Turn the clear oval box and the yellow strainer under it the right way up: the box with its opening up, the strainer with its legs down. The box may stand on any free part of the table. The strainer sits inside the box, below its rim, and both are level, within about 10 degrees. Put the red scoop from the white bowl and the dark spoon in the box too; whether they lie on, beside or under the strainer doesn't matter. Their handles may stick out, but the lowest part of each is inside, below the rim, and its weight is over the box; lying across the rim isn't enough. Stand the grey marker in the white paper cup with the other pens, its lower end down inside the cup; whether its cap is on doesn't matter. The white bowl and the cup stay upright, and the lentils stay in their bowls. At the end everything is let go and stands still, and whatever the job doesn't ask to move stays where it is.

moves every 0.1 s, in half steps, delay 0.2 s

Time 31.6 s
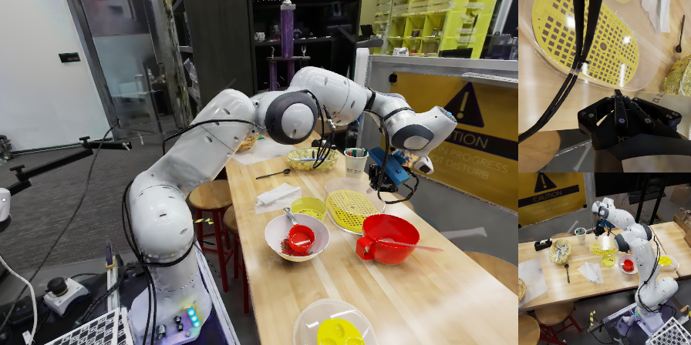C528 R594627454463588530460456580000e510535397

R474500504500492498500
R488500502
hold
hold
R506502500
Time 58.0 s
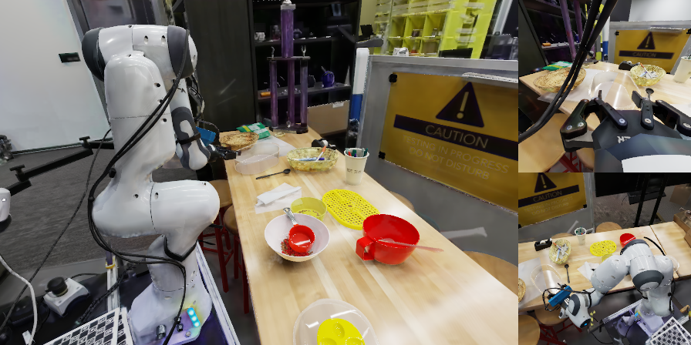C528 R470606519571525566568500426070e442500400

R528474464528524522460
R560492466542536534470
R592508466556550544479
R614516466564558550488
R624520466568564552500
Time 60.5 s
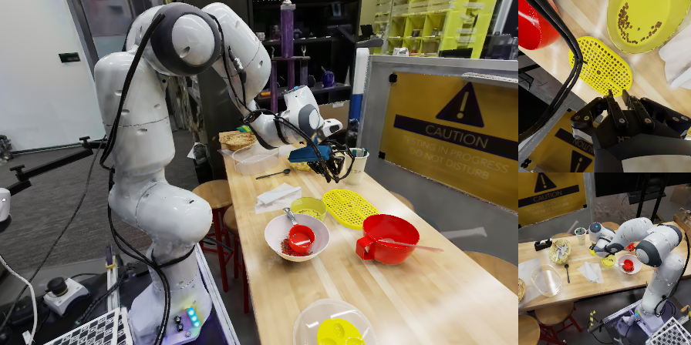C528 R565611445538592504433525570028e462495378

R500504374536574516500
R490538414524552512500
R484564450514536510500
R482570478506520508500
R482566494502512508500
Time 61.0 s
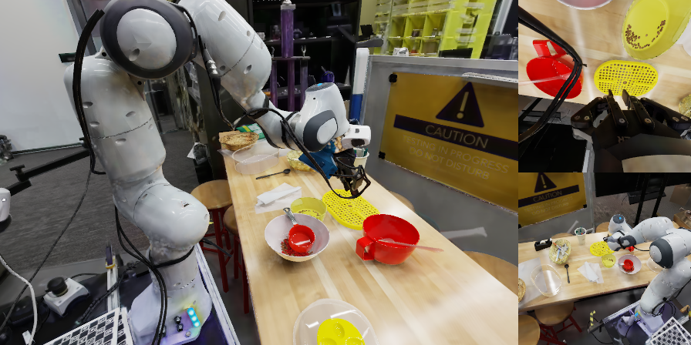C528 R569608422535593511467502594028e458493366

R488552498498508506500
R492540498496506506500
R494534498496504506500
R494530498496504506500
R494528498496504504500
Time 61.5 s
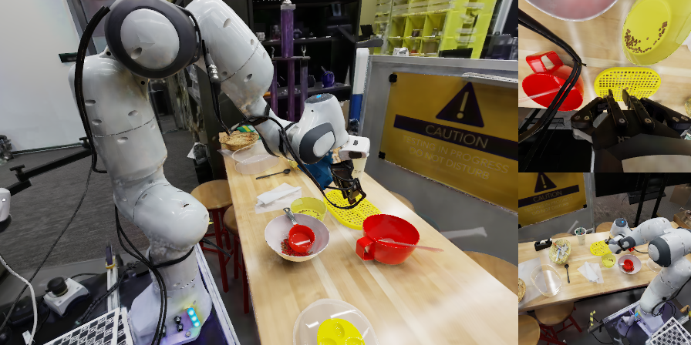C528 R568613422534593512470499595028e459494367

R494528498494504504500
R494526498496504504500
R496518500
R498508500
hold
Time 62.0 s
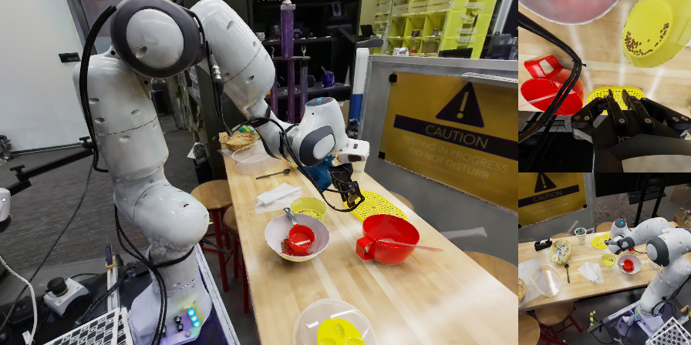C528 R567617421533594510472500596028e460494369

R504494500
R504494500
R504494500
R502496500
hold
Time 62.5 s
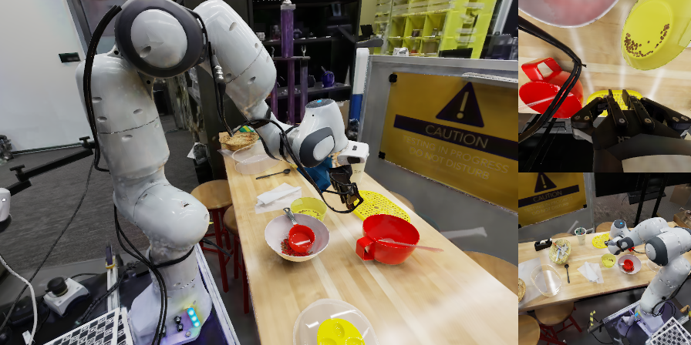C528 R567617421533594510472500596028e461494369

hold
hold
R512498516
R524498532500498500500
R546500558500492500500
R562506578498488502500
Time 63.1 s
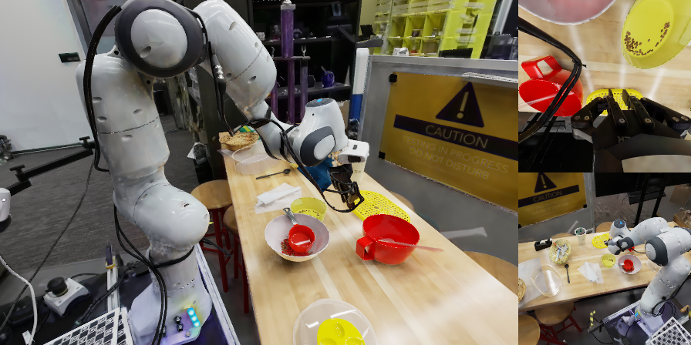C528 R568616423534594510472500596028e462494371

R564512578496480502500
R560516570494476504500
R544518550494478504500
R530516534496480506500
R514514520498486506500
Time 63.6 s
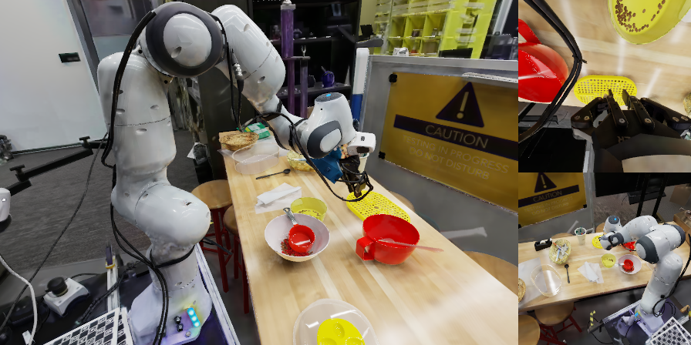C528 R578615435534593513464500593028e467497379

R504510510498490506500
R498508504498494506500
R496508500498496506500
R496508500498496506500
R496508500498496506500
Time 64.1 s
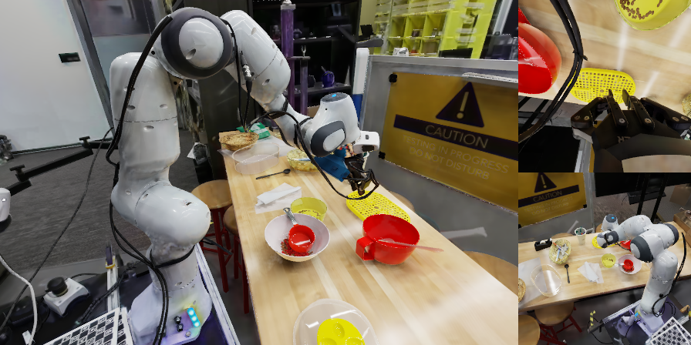C528 R580616437534593514460501592028e469498384

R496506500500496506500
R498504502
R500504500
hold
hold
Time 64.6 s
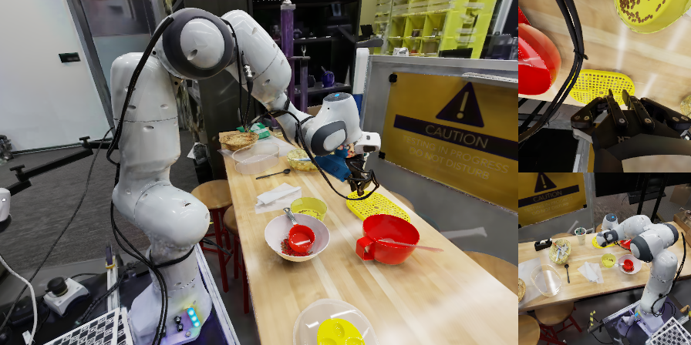C528 R580616437531594514459500591028e470498384

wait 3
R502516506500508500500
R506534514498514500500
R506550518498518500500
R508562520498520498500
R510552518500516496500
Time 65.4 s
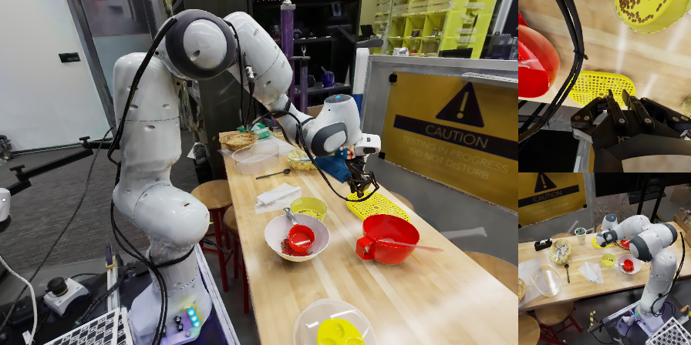C528 R579620438529595512461500592028e471499386

R512538516502512494500
R512518512502510494500
R510502510504508494500
R508494510504508494500
R506492510504506494500
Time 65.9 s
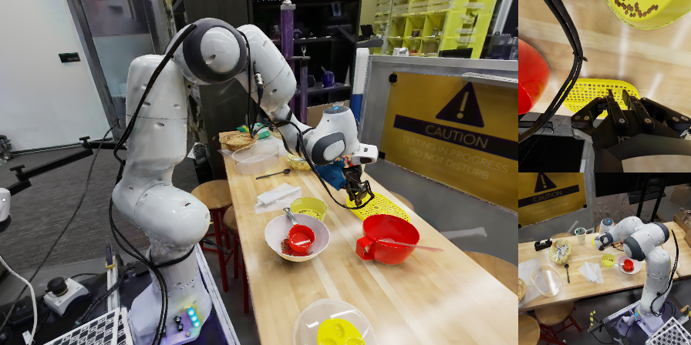C528 R580627439530595509466502594028e474502391

R504500508504506496500
R502510506502504496500
R500518502
R498524500
R498518500
